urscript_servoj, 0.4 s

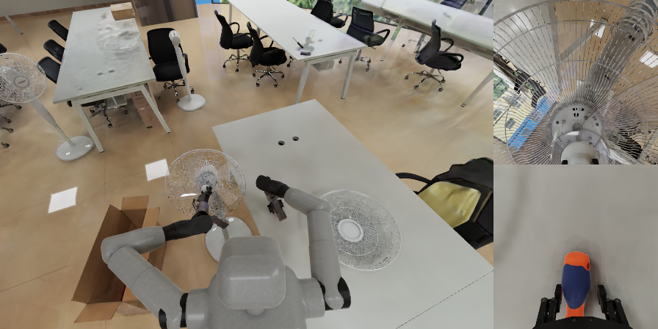R joints 85 11 -121 -47 -27 -62 51, 511 -193 23, -4 -25 -97, -24 94 -23, 47. L joints -93 51 120 -112 46 45 -41, 564 199 207, 91 2 -42, -29 76 -59, 32. Camera -107 5 1189, 65 -3 -76, -9 -100 -3
servoj([1.4766, 0.1982, -2.1087, -0.8163, -0.4751, -1.0889, 0.8945]) # right
rq_move(84) # right
servoj([-1.6287, 0.8952, 2.0928, -1.9556, 0.7943, 0.7860, -0.7080]) # left
rq_move(138) # left

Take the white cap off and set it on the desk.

servoj([1.7075, 0.4233, -2.1169, -1.2258, -0.4238, -0.9237, 1.0213]) # right
rq_move(83) # right
servoj([-1.4018, 0.9485, 1.8225, -1.9612, 0.4668, 0.9503, -0.4461]) # left
rq_move(175) # left
